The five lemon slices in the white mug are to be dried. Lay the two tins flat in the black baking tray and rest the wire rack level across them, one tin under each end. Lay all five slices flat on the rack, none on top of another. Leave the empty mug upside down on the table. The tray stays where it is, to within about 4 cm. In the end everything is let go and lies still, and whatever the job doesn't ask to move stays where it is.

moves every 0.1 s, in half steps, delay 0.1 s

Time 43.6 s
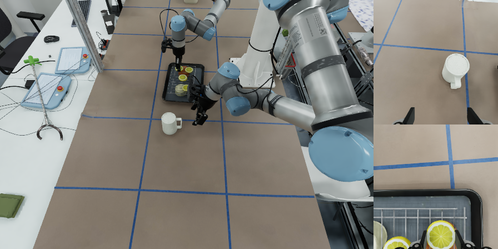C555 R488739521500600500510500600051 L506709402458591498495500600087

R501508504
R502506502
R502504502
hold
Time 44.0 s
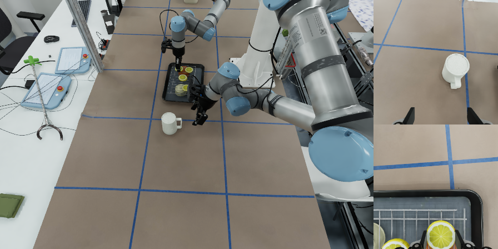C555 R488740522500600500510500600051 L506709402458591498495500600087

hold
hold
hold
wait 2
R500498500500500500518
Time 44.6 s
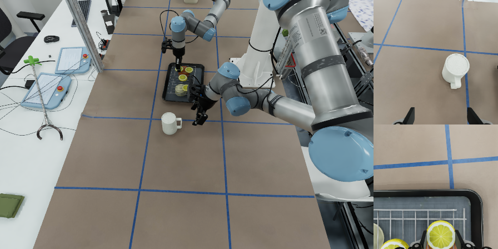C555 R488740522500600500510500600051 L506709402458591498495500600087

R500498500500500500518
R501482494500500500518
R502466490500500500518
R513464462500500500517
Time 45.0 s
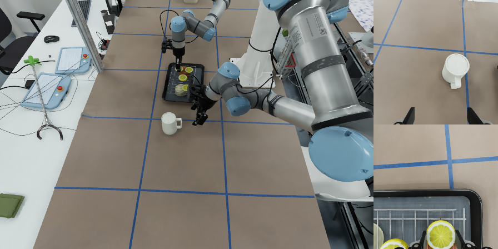C555 R488740522500600500510500599060 L506709402458591498495500600087

R519466433
R528474406
R535484389500502498500
R534496395
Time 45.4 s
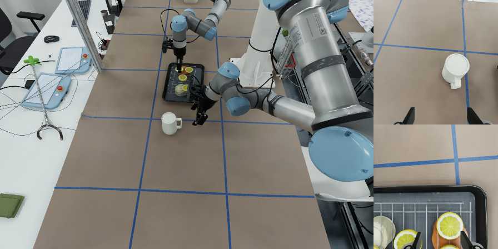C555 R490736516500600500510500599068 L506709402458591498495500600087

R532502405
R523510427
R516518448
R509522467
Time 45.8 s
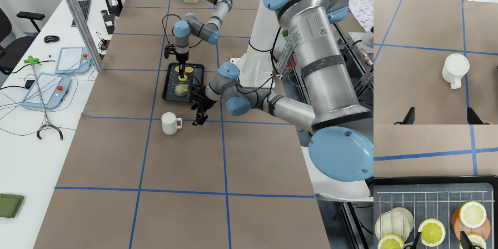C555 R494736505501600501511499599068 L506709402458591498495500600087

R504522480
R503516488
R502510492
R501504494
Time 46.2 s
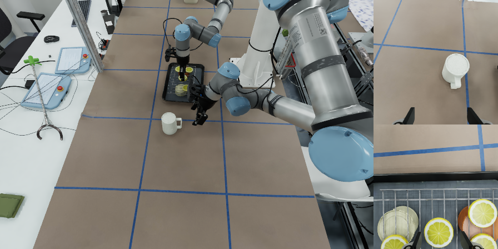C555 R495739502501600501511499599068 L506709402458591498495500600087

R501502494
R499500496
R499500496
hold
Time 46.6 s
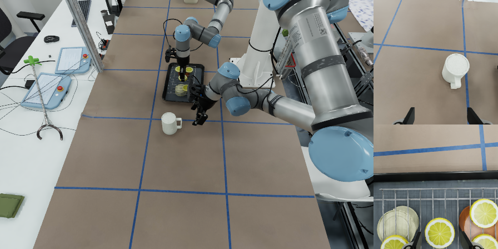C555 R495740502501600501511499599068 L506709402458591498495500600087

hold
hold
hold
hold
R500500502500500500465
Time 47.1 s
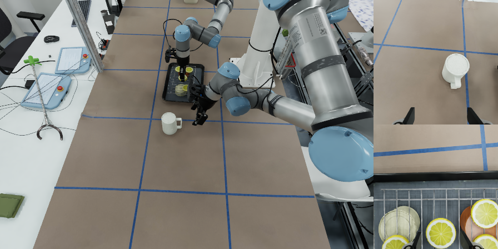C555 R495740501501600501511499599068 L506709402458591498495500600087

R500498502500500500465
R500498502500500500465
hold
R500488500500500500476
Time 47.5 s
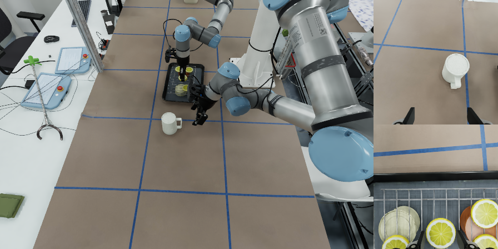C555 R495739501501600501511499599054 L506709402458591498495500600087

R500478500500500500484
R486470478500500500484
R473466457500500500484
R452470423
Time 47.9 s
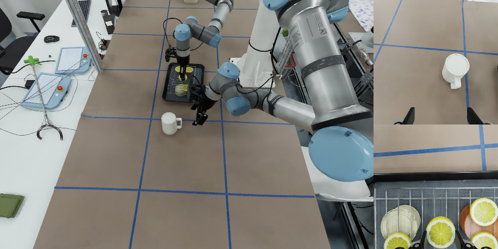C555 R495738501501600501511499599050 L506709402458591498495500600087

R437480397500498502490
R436494395
R440506402
R455520426
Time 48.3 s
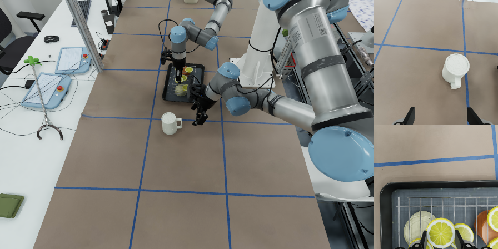C555 R489735490500600501510499599050 L506709402458591498495500600087

R468528450
R480530471
R487528485
R494522492
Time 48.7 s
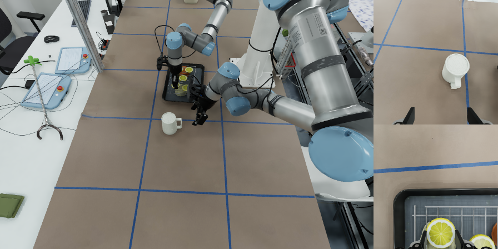C555 R484738483500600500510500600050 L506709402458591498495500600087

R497514495
R499508496
R501504496
hold
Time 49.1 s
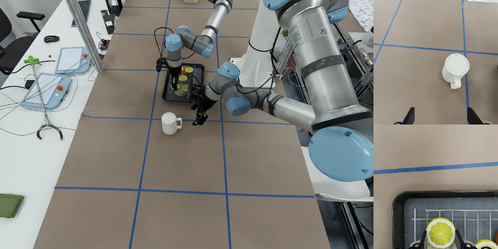C555 R484740483500600500510500600050 L506709402458591498495500600087

hold
hold
hold
hold
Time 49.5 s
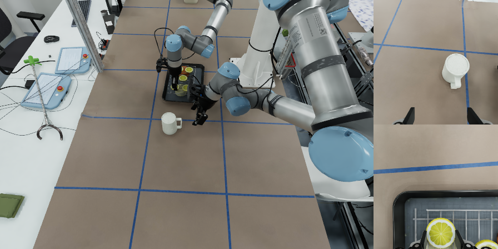C555 R484740482500600500510500600050 L506709402458591498495500600087

hold
R500500502500500500518
R500500502500500500518
R502480502500500500518
R502460502500500500518
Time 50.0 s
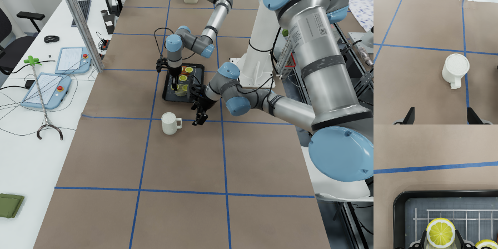C555 R484740482500600500510500600051 L506709402458591498495500600087

R522428519500500500517
R540404540
R569388567
R595380589
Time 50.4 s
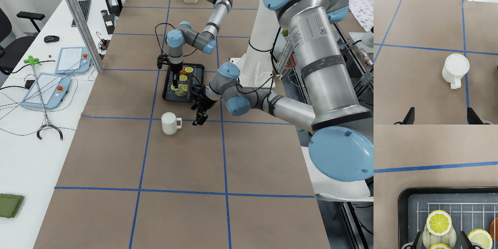C555 R486733483500600500510500600068 L506709402458591498495500600087

R605388598
R609398599
R593418585
R578434571
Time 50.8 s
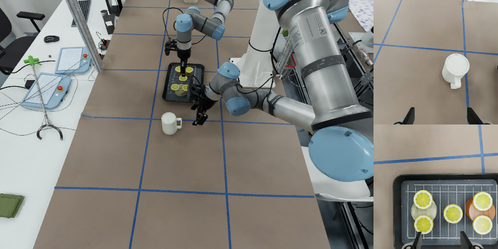C555 R498719493500600500510500600068 L506709402458591498495500600087

R552456551
R534474532
R518488520
R508496510
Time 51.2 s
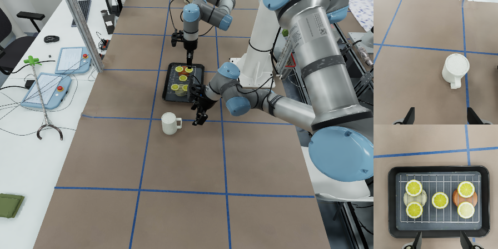C555 R505712500500600500510500600068 L506709402458591498495500600087

R505500507
R501502504
R501502504
hold
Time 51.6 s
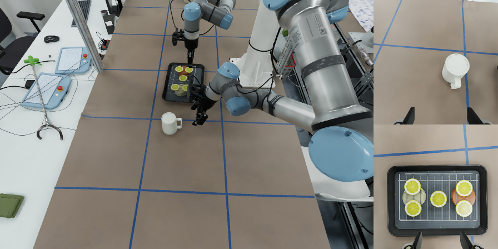C555 R506712501500600500510500600068 L506709402458591498495500600087

hold
hold
hold
hold
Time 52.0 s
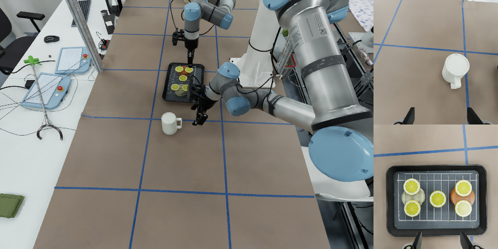C555 R506712501500600500510500600068 L506709402458591498495500600087

hold
hold
hold
hold
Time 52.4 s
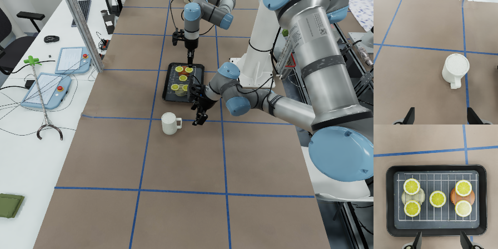C555 R506712501500600500510500600068 L506709402458591498495500600087

hold
hold
hold
hold
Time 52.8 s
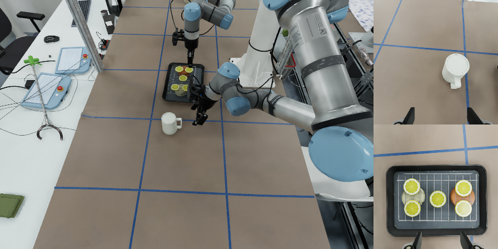C555 R506712501500600500510500600068 L506709402458591498495500600087

hold
hold
hold
hold
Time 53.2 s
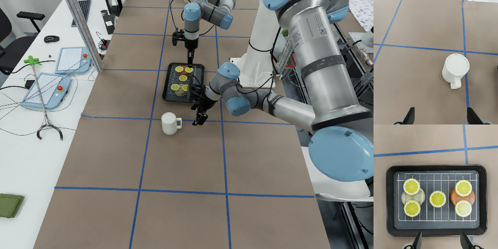C555 R506712501500600500510500600068 L506709402458591498495500600087

done
